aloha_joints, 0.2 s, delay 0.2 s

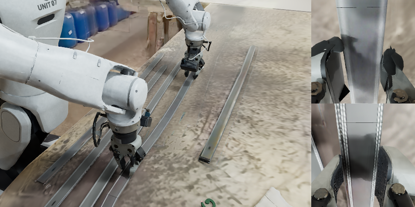R joints 13 -68 -36 -75 -13 -36 51, 469 -149 59, 1 1 -100, 100 5 1, 30. L joints -26 -69 100 -68 26 -33 21, 442 456 60, 0 0 -100, -100 -4 0, 31. Camera 759 -579 606, -36 75 -55, 90 43 0
[-0.453, -1.196, 1.740, -1.189, 0.462, -0.582, 0.359, 0.25, 0.229, -1.183, -0.628, -1.306, -0.231, -0.634, 0.895, 0.25]

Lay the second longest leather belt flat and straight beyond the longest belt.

[-0.366, -1.198, 1.714, -1.131, 0.443, -0.561, 0.350, 0.17, 0.172, -1.196, -0.639, -1.265, -0.273, -0.619, 0.857, 0.16]
